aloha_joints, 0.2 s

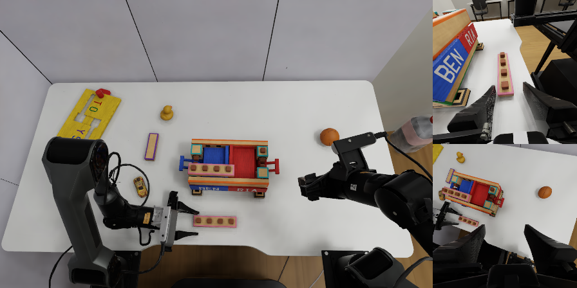R joints 28 52 -46 1 60 15, 193 -203 239, 39 24 -89, 26 -95 -15, 82. L joints -5 126 -12 76 -63 23, 123 105 23, -5 -86 -50, -100 4 3, 55. Camera 12 8 854, 40 3 -92, 0 -100 -4
[-0.088, 2.206, -0.203, 1.332, -1.093, 0.395, 0.55, 0.492, 0.912, -0.805, 0.016, 1.047, 0.254, 0.82]

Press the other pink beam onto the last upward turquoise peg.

[-0.152, 2.242, -0.222, 1.245, -1.127, 0.432, 0.56, 0.492, 0.912, -0.805, 0.016, 1.047, 0.254, 0.81]
